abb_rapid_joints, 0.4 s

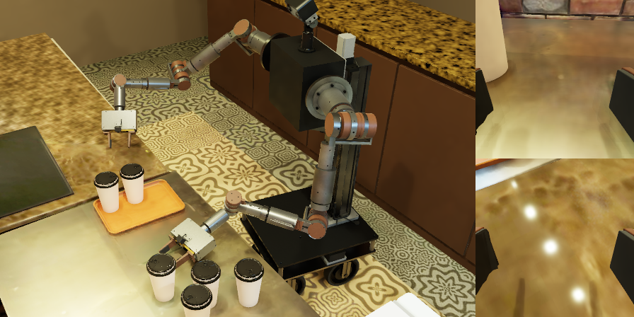R joints -42 68 88 -52 60 85 -69, 807 -233 94, 23 66 -71, 95 -32 1, 72. L joints -98 -79 111 -99 -126 -60 111, 782 433 38, 92 33 -21, 34 -94 1, 72. Torso joints 465. Base. Camera 1060 1735 1338, -31 -77 -56, -93 37 0
T_ROB_R: MoveAbsJ [-41.9,67.8,88.0,-52.1,60.0,85.0,-68.7], vmax, fine, tool0;
T_ROB_R: g_MoveTo 71.7;
T_ROB_L: MoveAbsJ [-97.6,-79.1,111.1,-99.4,-126.4,-59.7,110.9], vmax, fine, tool0;
T_ROB_L: g_MoveTo 71.7;
Set_torso [464.9];
Set_base [0.0,0.0,0.0];

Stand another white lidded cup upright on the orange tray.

T_ROB_R: g_MoveTo 72.0;
T_ROB_L: MoveAbsJ [-94.8,-77.8,105.7,-100.7,-123.8,-62.3,109.2], vmax, fine, tool0;
T_ROB_L: g_MoveTo 72.0;
Set_base [0.0,0.0,0.1];
